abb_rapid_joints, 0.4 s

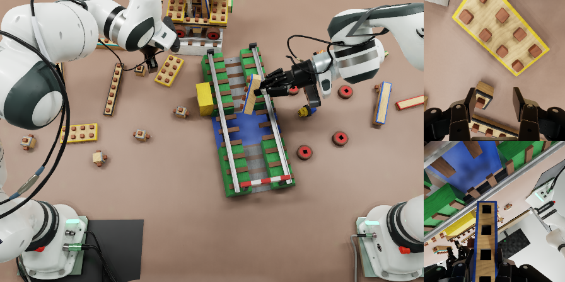R joints 8 14 16 -135 90 118 67, 400 -115 181, -15 92 -35, -85 6 52, 32. L joints -41 32 14 -106 3 133 39, 568 258 70, 1 16 -99, -94 -33 -7, 50. Camera -93 19 1035, 35 1 -94, 0 -100 -1
T_ROB_R: MoveAbsJ [8.1,14.1,16.2,-134.6,89.8,118.0,67.0], vmax, fine, tool0;
T_ROB_R: g_MoveTo 32.0;
T_ROB_L: MoveAbsJ [-41.4,32.0,13.7,-105.6,2.5,133.1,39.2], vmax, fine, tool0;
T_ROB_L: g_MoveTo 49.8;

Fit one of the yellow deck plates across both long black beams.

T_ROB_R: g_MoveTo 0.1;
T_ROB_L: MoveAbsJ [-45.2,29.3,15.6,-110.3,-8.0,137.4,9.0], vmax, fine, tool0;
T_ROB_L: g_MoveTo 68.8;
